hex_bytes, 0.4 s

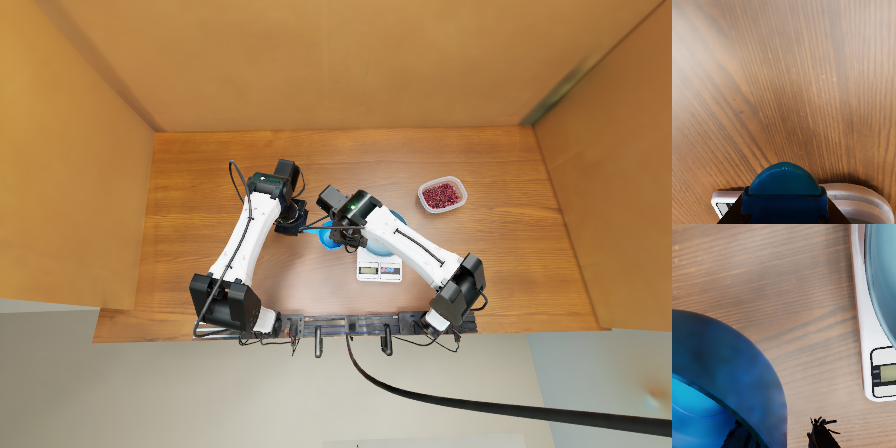R 26 739 206, -8 100 1, 97 8 -23, 21. L -109 729 240, 19 98 -5, 22 1 98, 23. Camera 898, 0 95 33, 100 1 0

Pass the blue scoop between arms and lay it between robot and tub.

7FF7F67FA800800800F678028098007F3802806CC9
